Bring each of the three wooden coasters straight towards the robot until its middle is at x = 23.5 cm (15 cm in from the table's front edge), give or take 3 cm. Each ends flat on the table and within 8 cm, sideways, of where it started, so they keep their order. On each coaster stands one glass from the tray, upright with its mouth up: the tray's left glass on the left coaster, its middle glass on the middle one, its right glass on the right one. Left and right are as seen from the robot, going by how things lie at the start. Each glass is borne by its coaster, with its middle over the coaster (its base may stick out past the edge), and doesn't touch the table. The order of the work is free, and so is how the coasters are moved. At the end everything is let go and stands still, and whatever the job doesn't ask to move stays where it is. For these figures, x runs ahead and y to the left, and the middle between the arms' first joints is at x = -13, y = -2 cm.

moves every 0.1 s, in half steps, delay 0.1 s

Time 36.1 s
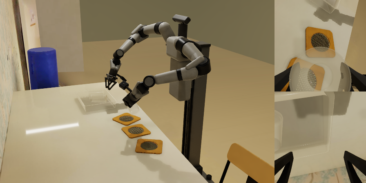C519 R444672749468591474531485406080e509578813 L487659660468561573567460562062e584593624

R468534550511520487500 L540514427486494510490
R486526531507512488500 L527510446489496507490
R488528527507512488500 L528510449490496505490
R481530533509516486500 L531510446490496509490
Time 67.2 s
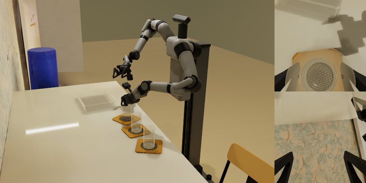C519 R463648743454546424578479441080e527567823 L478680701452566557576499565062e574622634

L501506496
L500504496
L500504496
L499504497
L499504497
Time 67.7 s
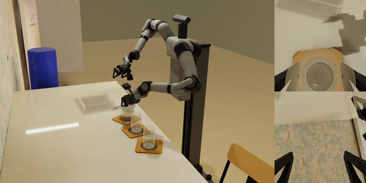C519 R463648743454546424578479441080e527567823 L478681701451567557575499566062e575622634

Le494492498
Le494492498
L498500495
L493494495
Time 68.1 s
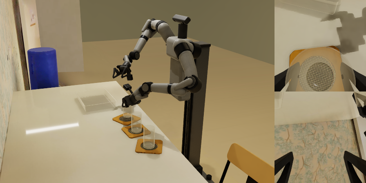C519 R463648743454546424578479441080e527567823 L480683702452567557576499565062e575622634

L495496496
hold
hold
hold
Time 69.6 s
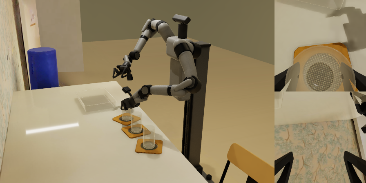C519 R463648743454546424578479441080e527567823 L478687699450567555575501566062e574623635

L505506508501504498526
L505504508501504498519
L507506509
L509508510
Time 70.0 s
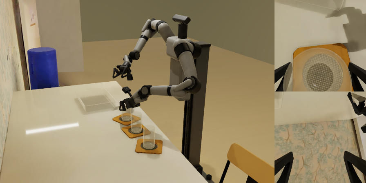C519 R463648743454546424578479441080e527567823 L478687699450567555575501566086e574624635

L509508510
L506504507
L506492500
L507480498
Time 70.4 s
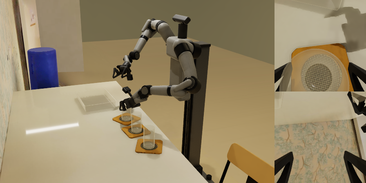C519 R463648743454546424578479441080e527567823 L478687700451567556576501565087e574623635

L512456492
L511434483
L512420475
L511416466
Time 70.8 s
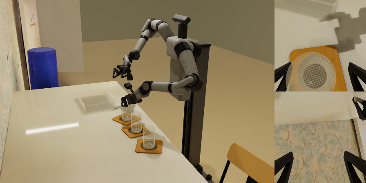C519 R463648743454546424578479441080e527567823 L481678701453567558577498564087e576618632

L521424456
L525430452
L518450458e522412481
L509464469e512426490
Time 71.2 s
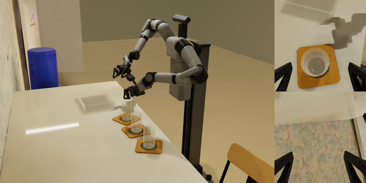C519 R463648743454546424578479441080e527567823 L486664695454567558577498564087e581605627

L502480477
L496492483497494503500
L495496492
L494496493
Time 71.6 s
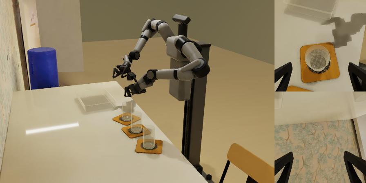C519 R463648743454546424578479441080e527567823 L487660692453567557577499564087e582597626

L494496493
L497498492
L498498495
hold
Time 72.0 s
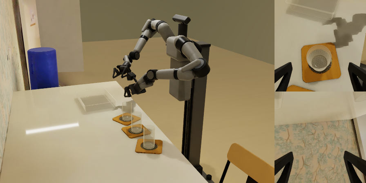C519 R463648743454546424578479441080e527567823 L487660691452567556576500565087e582597626

hold
hold
hold
hold
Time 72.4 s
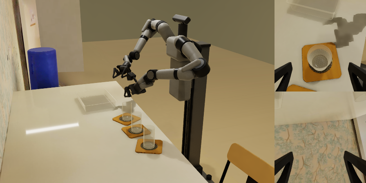C519 R463648743454546424578479441080e527567823 L487660691452567556576500565087e582597626

hold
hold
hold
hold
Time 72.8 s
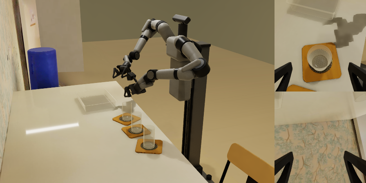C519 R463648743454546424578479441080e527567823 L487660691452567556576500565087e582597626

hold
hold
hold
hold
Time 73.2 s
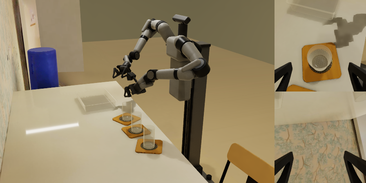C519 R463648743454546424578479441080e527567823 L487660691452567556576500565087e582597626

done
